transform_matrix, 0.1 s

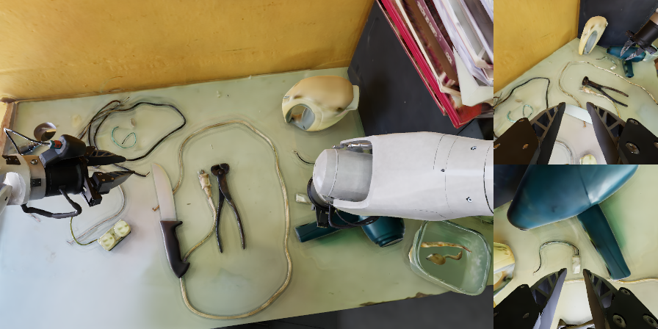R 370 -152 77, 21 1 -98, -97 9 -21, 29. L 358 253 174, 44 -60 -67, -74 -66 10, 36. Camera 112 -20 799, 40 4 -91, 9 -100 0
right matrix: -0.089 -0.973 0.212 0.370 -0.995 0.094 0.015 -0.152 -0.034 -0.210 -0.977 0.077; gripper: 0.029
left matrix: 0.500 -0.744 0.444 0.358 -0.453 -0.661 -0.598 0.253 0.738 0.098 -0.667 0.174; gripper: 0.036

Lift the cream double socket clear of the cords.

right matrix: -0.089 -0.973 0.212 0.370 -0.995 0.095 0.015 -0.152 -0.035 -0.210 -0.977 0.077; gripper: 0.030
left matrix: 0.474 -0.719 0.509 0.340 -0.439 -0.694 -0.571 0.262 0.763 0.047 -0.644 0.140
